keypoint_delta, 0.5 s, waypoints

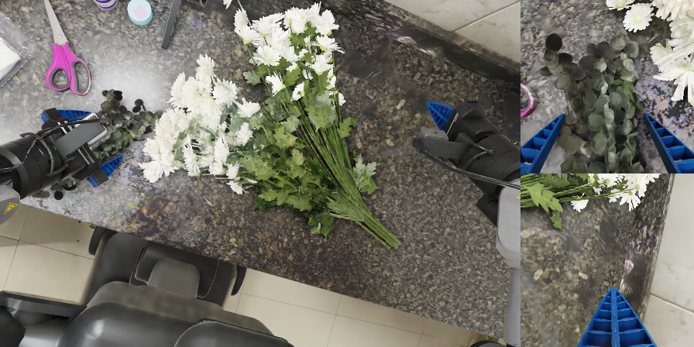R 494 706 111, -13 77 62, -2 -63 78, 0. L -158 844 50, 48 81 34, 57 0 -82, 101. Camera 856, 20 98 -3, 98 -20 0

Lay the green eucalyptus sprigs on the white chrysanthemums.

R500500500500500500500500500 L500500501494499507506501489
